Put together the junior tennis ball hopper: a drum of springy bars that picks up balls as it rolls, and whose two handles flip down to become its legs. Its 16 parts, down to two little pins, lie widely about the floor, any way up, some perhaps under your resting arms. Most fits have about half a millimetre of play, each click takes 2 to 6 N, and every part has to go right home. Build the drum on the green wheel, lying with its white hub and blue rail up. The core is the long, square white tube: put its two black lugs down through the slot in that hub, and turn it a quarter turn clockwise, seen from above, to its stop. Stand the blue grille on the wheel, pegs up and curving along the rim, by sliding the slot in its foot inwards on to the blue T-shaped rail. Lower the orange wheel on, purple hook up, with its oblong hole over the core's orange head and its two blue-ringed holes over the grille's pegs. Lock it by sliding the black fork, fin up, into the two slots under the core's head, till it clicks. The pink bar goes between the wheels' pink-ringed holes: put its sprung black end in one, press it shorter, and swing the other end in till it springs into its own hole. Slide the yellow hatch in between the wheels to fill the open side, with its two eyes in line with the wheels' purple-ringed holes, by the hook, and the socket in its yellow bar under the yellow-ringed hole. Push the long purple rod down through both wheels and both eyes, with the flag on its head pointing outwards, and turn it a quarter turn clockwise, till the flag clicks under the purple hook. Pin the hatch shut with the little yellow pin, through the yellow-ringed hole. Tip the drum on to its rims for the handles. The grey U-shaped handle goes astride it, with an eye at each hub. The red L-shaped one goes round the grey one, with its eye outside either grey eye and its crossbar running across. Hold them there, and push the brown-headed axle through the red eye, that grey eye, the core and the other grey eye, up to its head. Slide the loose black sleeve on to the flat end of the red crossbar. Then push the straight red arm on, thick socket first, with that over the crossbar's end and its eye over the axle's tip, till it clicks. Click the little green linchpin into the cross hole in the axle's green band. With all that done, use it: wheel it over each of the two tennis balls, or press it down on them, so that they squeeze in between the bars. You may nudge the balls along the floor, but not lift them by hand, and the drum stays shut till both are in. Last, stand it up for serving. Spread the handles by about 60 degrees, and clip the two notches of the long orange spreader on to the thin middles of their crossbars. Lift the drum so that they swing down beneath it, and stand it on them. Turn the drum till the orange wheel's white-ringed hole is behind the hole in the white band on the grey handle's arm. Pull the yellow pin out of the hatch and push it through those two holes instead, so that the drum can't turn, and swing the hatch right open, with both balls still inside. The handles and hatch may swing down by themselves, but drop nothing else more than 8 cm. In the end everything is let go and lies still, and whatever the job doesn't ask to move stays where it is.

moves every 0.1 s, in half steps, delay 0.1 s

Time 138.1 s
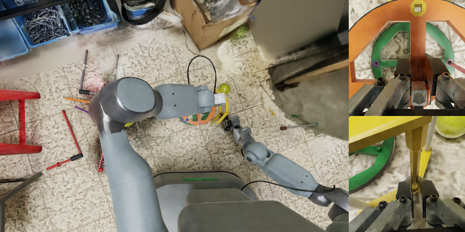C584 R590767269471570566591499542008e665656175 L561745276526597501512498401016e479608263

L503498490500536500490
L503498492502536500490
L499498490502536500490
R492500499 L503498492500528500490e496508498
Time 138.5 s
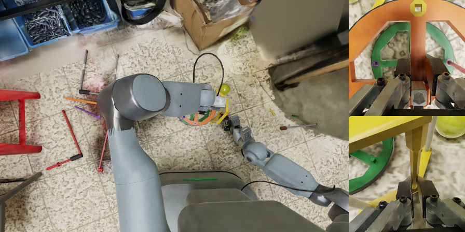C584 R590767269471570566591499542008e665657175 L562746272525597493481498402016e484604264

R484500499 L498498498500516500490e482518495
R482502499 L504498500500508498490
R484502499 L506498496500510498490
R486502499 L504498496500512500490
